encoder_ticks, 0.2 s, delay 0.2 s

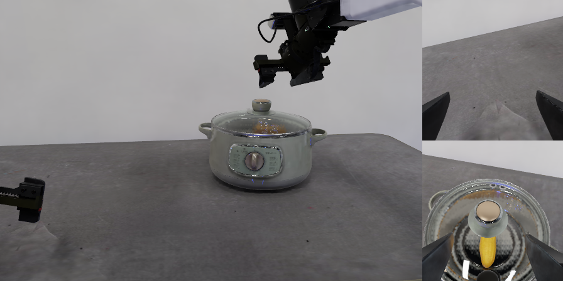R joints 14 95 84 -25 0 0, 480 -195 240, 77 18 -62, 22 -98 -1, 71. L joints 0 5 0 -7 4 11, 238 290 127, 97 -6 -24, -10 -98 -17, 88. Camera -335 34 365, 95 -10 -29, -10 -99 0
2203,3125,3002,1760,2047,2046,71,2046,2106,2048,1968,2088,2168,88

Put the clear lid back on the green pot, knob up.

2204,3121,3002,1753,2043,2041,72,2046,2106,2048,1968,2088,2168,88
